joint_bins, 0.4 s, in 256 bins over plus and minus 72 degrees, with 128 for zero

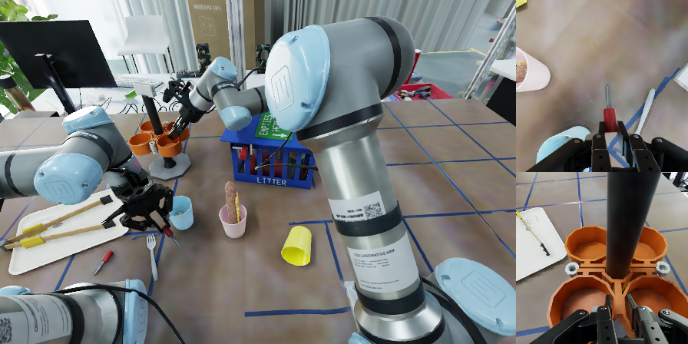R joints 116 -51 81 -150 -58 -46, 599 234 150, 11 66 -75, 99 -17 1, 22. L joints -85 -67 -144 -66 79 146, 258 205 104, -9 -21 -97, -65 76 -10, 16. Camera -144 -25 651, 73 -3 -68, -6 -100 -2

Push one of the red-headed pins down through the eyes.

128 128 128 128 128 128 1 132 132 130 140 126 151 1
